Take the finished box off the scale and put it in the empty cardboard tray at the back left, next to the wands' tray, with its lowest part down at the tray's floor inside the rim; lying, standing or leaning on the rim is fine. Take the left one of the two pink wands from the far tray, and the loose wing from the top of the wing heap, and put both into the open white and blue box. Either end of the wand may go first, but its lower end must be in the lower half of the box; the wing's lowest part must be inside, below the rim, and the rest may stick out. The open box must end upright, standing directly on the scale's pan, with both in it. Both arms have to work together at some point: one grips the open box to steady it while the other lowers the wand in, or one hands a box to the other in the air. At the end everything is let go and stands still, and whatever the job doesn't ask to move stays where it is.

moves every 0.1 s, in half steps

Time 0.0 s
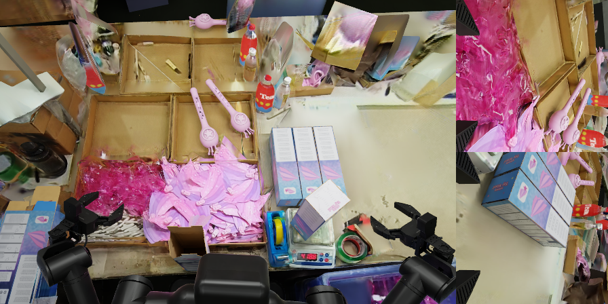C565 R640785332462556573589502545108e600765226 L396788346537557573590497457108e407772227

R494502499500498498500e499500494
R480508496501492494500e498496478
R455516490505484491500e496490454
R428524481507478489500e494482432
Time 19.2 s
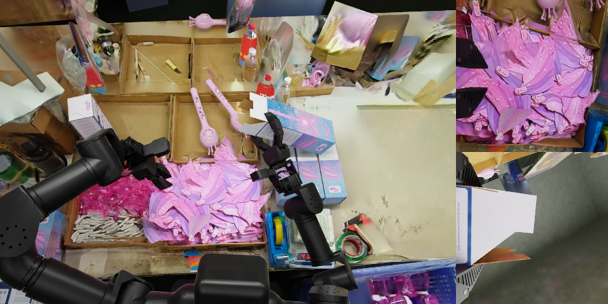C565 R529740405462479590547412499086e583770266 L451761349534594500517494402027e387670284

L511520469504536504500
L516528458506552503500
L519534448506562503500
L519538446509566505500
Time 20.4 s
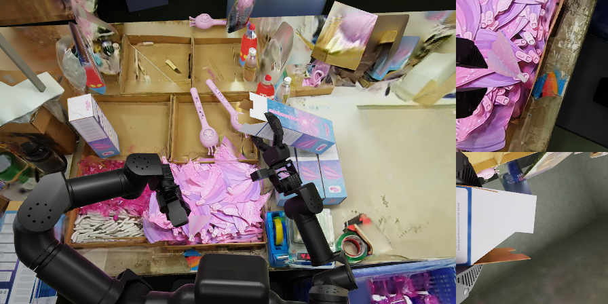C565 R529740405462479590547412499086e583770266 L460781321510599489405506470027e394674296

L521534446509568505500
L521534444509568505500e535506533
L521534446509566505500e535510533
L523536448506564503500
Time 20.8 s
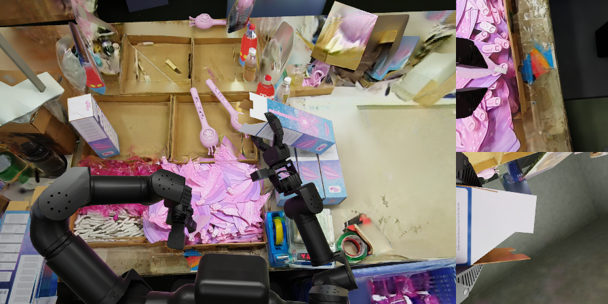C565 R529740405462479590547412499086e583770266 L464788312501600495402502520027e402675303

L516540458504546502500
L509544469502528502500
L504532484500514502500
L503520490
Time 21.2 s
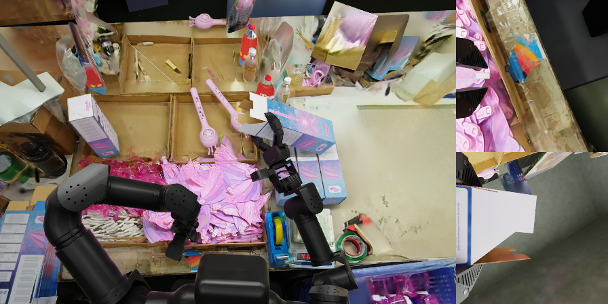C565 R529740405462479590547412499086e583770266 L466795307499600497407500538027e408677308

L502508498
hold
hold
hold
L502506498
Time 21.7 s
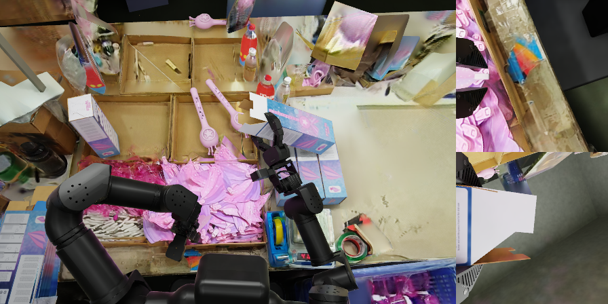C565 R529740405462479590547412499086e583770266 L466796307499600497407500538027e408678308

L504510498
L502508496500498500500
L500508498
L500512498
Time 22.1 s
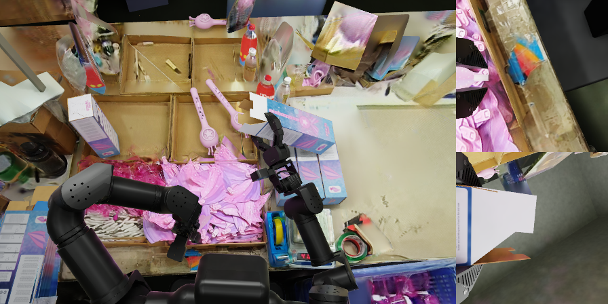C565 R529740405462479590547412499086e583770266 L466798307499600497407500537027e409679309

L500510496
L500510498
L500510500
L498508498
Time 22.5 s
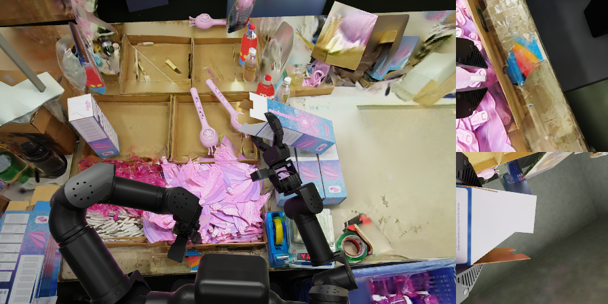C565 R529740405462479590547412499086e583770266 L466800307499600497407500537027e409680310

L498510498
L500512498
L500510498
L500506500
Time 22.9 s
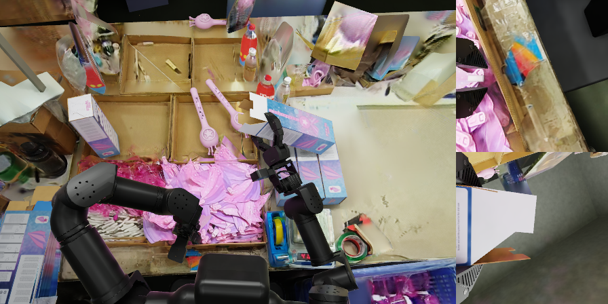C565 R529740405462479590547412499086e583770266 L466801307499600497407500537027e410681310

L498506500
L498506500
L500506500
L500506500
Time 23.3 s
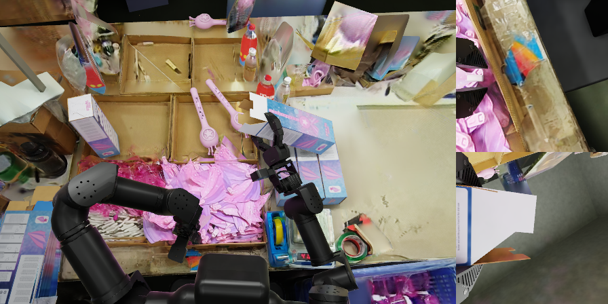C565 R529740405462479590547412499086e583770266 L466802307499600497407500537027e410681311

L500506498
L498506498
L500500500
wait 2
L498496500
L498494500
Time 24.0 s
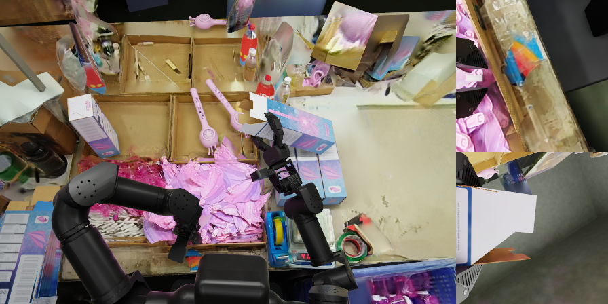C565 R529740405462479590547412499086e583770266 L466802307499600497407500537027e410681311

hold
L500498500500500500474
L500498500500500500473
L500498500500500500483
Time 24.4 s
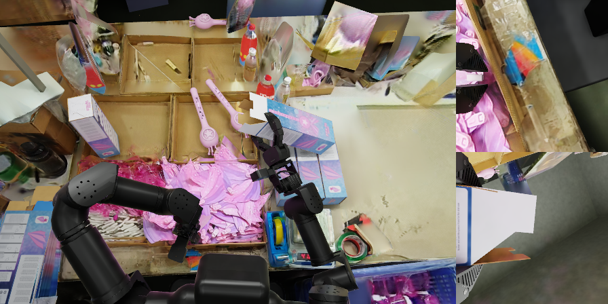C565 R529740405462479590547412499086e583770266 L466802307499600497407500537018e410681310

L500498500500500500484
L500500500500500500484
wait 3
L500486500
L500470500
L499442510500490498490
L497422516497482494490
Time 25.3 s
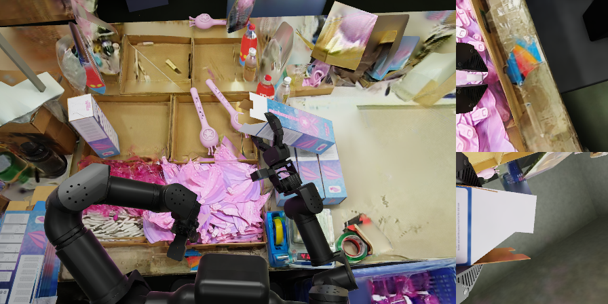C565 R529740405462479590547412499086e583770266 L466794307500600495405502532018e406678307

L495428537493464491490
L491440553489446489490
L486450562487438487490
L484456562487434485490
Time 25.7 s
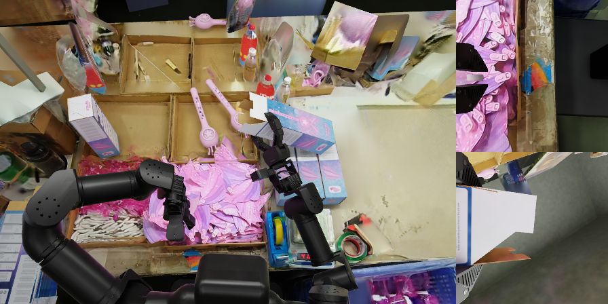C565 R529740405462479590547412499086e583770266 L465781316513598487401512493018e395676298

L482458562485432487490
L482458562485434487490
L484458562485434487490e452528462
Re510496503 L483458560485432487490e454530462
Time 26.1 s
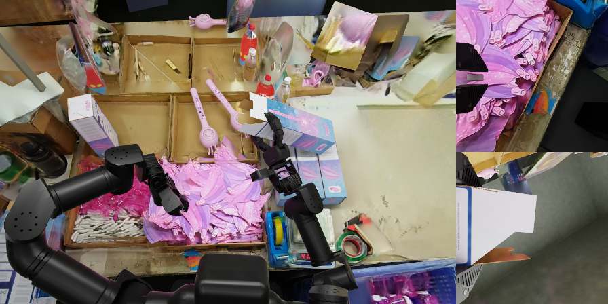C565 R529740405462479590547412499086e583770267 L462772327529594485418517445018e386680290

Re510494503 L485456560485434485490
R498498498 L483456560485434485490
R498496498 L481458560485432487490
L483458558485434487490
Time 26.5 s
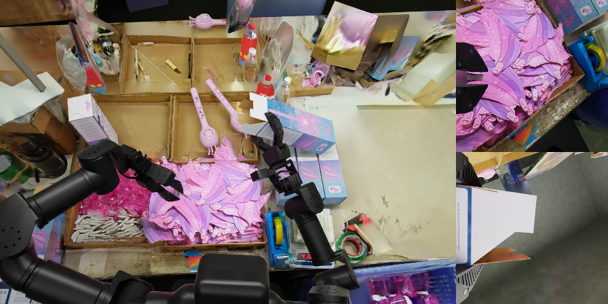C565 R529740405462479590547412499086e584770266 L459763339545589492456514411018e379683283

R499500494500502500490 L483456560485434487490
R501500490500506500490 L483456560485434487490
R500502482500510500490 L485454560487436485490
R502502474500514500490 L487454559487436485490
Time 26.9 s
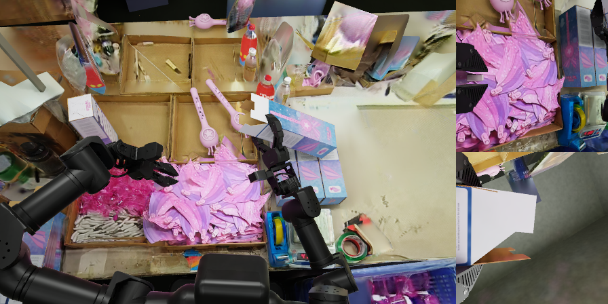C565 R530740403468479592547412496086e582771264 L457753351556583506505504400017e377684279

R501502470500516500490 L504454564486436481490
R501502468500516502490 L518454567486438477490
R499502468500514502490 L528456568486440475490
R499504468500516500490e492508475 L536460567487442473490
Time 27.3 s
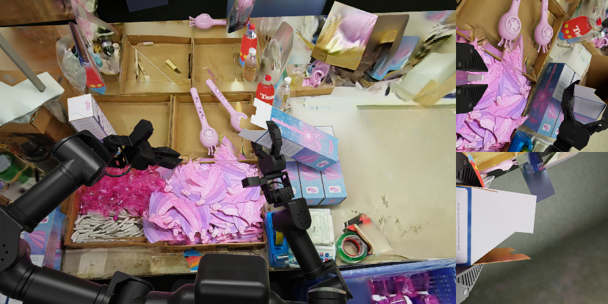C565 R532740397480479596546412490086e578775257 L463743365563573526549488414018e378682280

R501502468500516500490e492506479 L540460567487442471490e506510518
R497502468500514500490 L540462567485442471490
R501502470500516500490 L540462567485442471490
R499502468498516500490 L540462567487442473490
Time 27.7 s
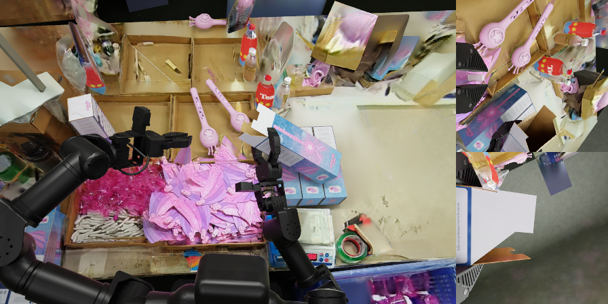C565 R533740391492478597544412484086e575776253 L471733381562562548577466446018e379683283

R499502468498516502490e489504489 L542464562487442471490
R499502468500516502490e495502494 L548466560487444471490
R495500472502512498490 L548468558485444471490
R496500476500510500490 L550466558485444471490
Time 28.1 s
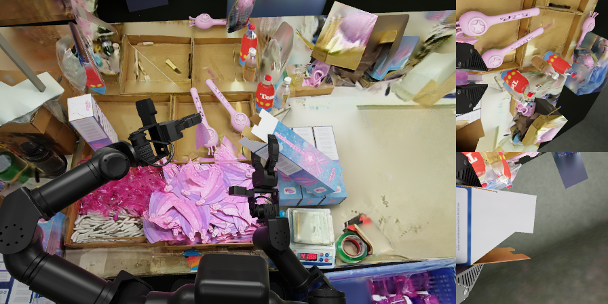C565 R534740385503478598542412479086e572777251 L479724396549555568581443488018e385682290

R499502486498508500490 L552466557487444471490
R495502492e511496511 L554464557487444471490
Re524494516 L558476543488452475490e584510579
R498496498 L563484532490458479490e590524578
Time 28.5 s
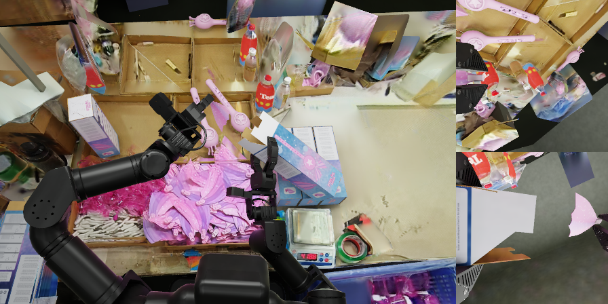C565 R533740384505479598542412479086e573777252 L488717407529553579566429524018e400679304

L575516503493474485490
L586532476497490492490
Re517494512 L585550460e562540542
Re519492514 L586556452e562550540
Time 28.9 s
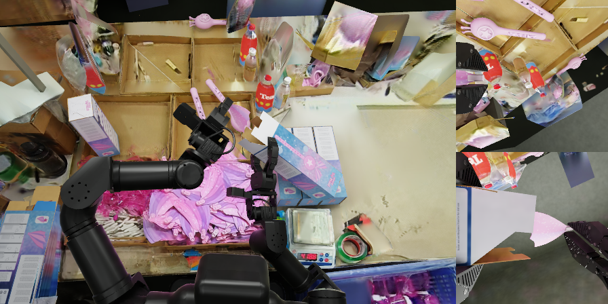C565 R534740384505479598542412479086e574776253 L504722403524553582560426530018e416684314

R498496500 L582560452
L576552457
L550532471e540536518
L529524483e519536512
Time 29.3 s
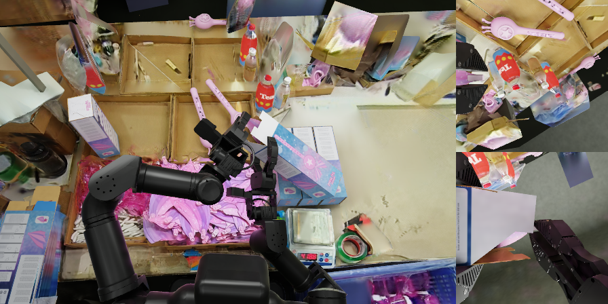C565 R533740384505479598542412479086e575776254 L516729396525553581560426530018e426691319

Re513494511 L509518493
Re511496511 L506506497
hold
hold
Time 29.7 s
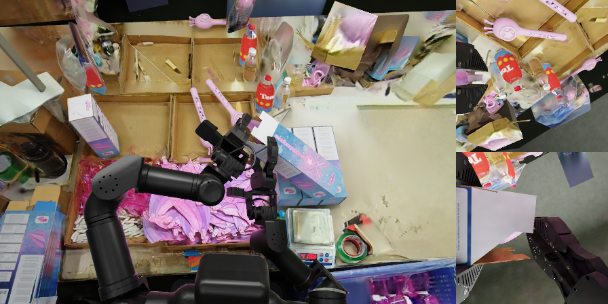C565 R533740384505479598542412479086e576776255 L517730396525554581560426531018e427692320

L502504498
L502504498
hold
hold
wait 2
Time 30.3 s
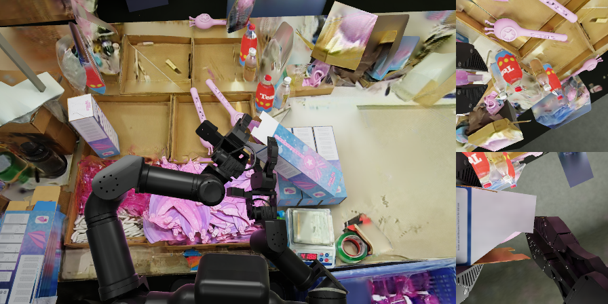C565 R533740384505479598542412479086e576776255 L517731396525554580560426531018e427693320

L500500500500500500540
L500500500500500500540
L500500500500500500540
L500500500500500500540
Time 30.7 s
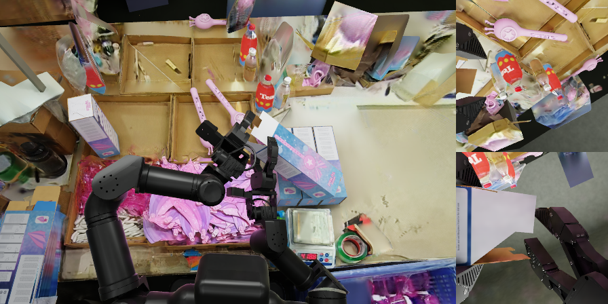C565 R533740384505479598542412479086e576775255 L517731396525554580560426531059e427693320

L500500500500500500532
L500500500500500500521
L500500500500500500510
hold
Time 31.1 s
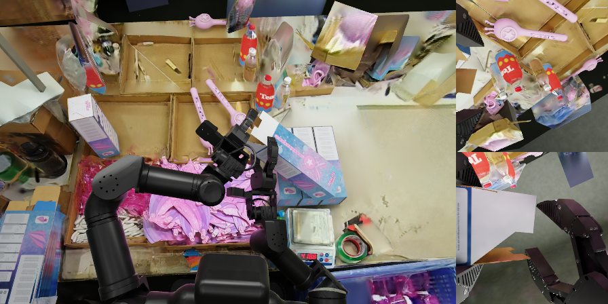C565 R533740384505479598542412479086e576775255 L517731396525554580560426531086e427693320

hold
hold
hold
L490494503
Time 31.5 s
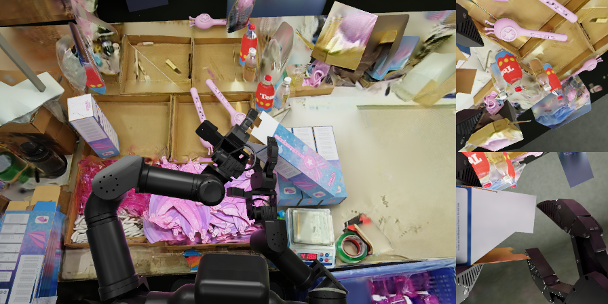C565 R533740384505479598542412479086e576775255 L517731396525554580560426531086e426692320

L482488506
L457478514498500502500
L440470520
L426498525494504505500e422516477
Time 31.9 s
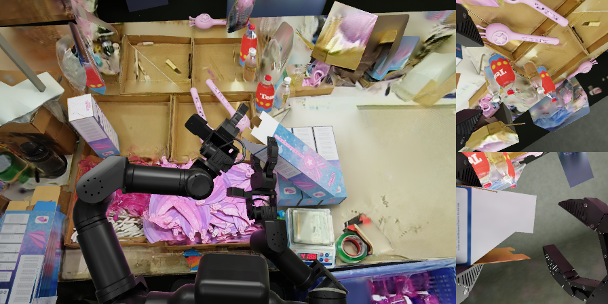C565 R533740384505479598542412479086e576775255 L508727399525556579562428531086e417692317

L428536523489510509500e421530475
L424584521483512514500
L424600521481512516500
L421616519478512518500
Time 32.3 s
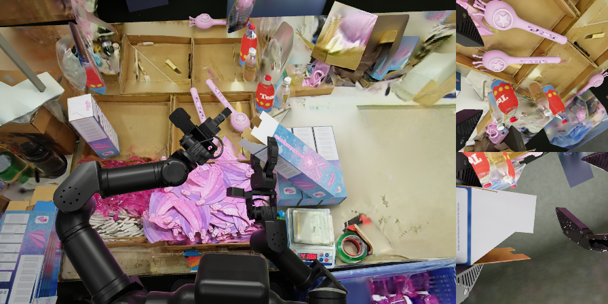C565 R533740384505479598542412479086e576775255 L494744402526567569572438532086e404697312

L424614521480512518500
L434618522478514518500e483534494
L446624521476514520500e503534506
L462628522474514521500
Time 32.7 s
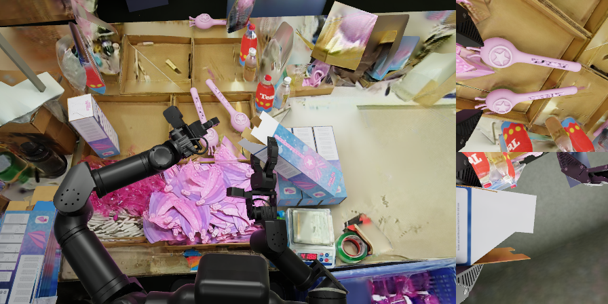C565 R533740384505479598542412479086e576775255 L482769406523581554583455532086e403703312

L478630522474518522500
L482620522476516522500
L480610520478514520500
L485572515485508513500
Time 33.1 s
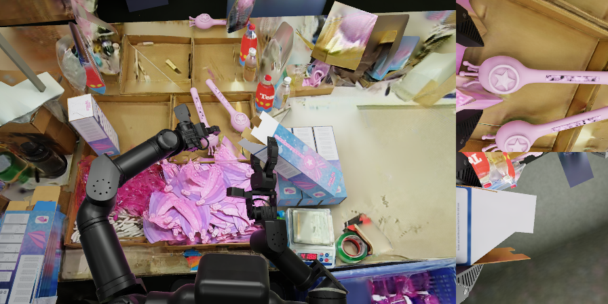C565 R533740384505479598542412479086e576775255 L481791409516592537592473527086e416707318

L487544511491502507500e533530511
L493518507e512522503
L498506500
hold
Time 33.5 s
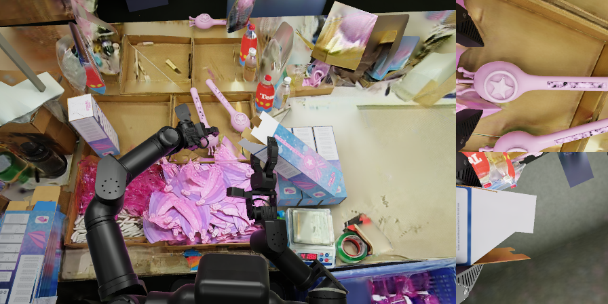C565 R533740384505479598542412479086e576775255 L479795410515593534593475527086e420711320

hold
hold
L502508504
L507516507
L513538515
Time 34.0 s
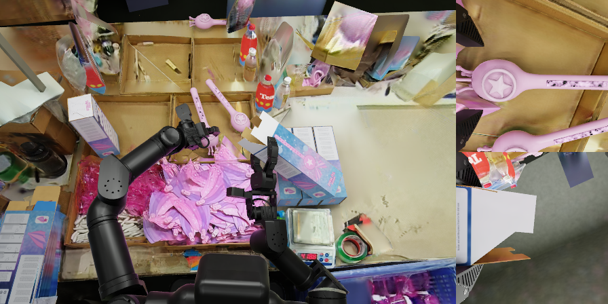C565 R533740384505479598542412479086e576775255 L481797412515593534593475527086e423712320

L516554521
L510564521
L504564522
L502556520
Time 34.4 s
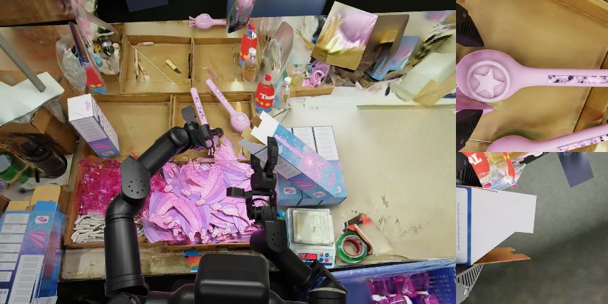C565 R533740384505479598542412479086e576775255 L484809416516593534593475527086e435719321

L499548516
L497530510
L493518507
L494508505
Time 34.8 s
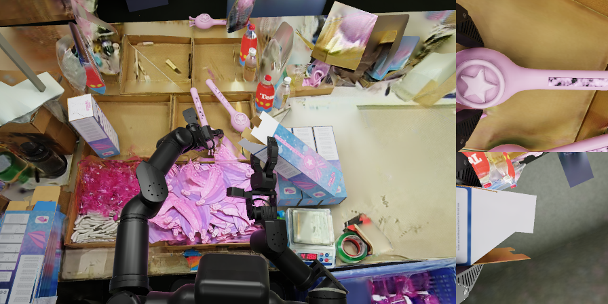C565 R533740384505479598542412479086e576775255 L484814418515593534593475527086e444724321

L498504502
hold
hold
hold
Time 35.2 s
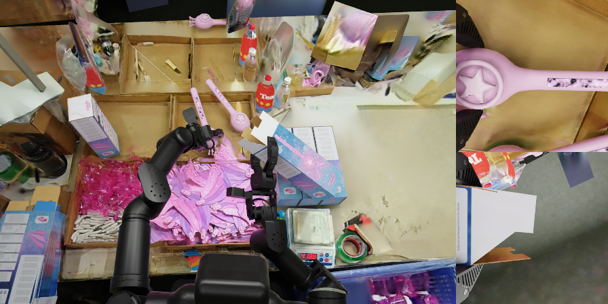C565 R533740384505479598542412479086e576775255 L484814419515593534593475527086e446725321

hold
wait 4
L500500500500500500460
L502500500500500500460
L502500500500500500464
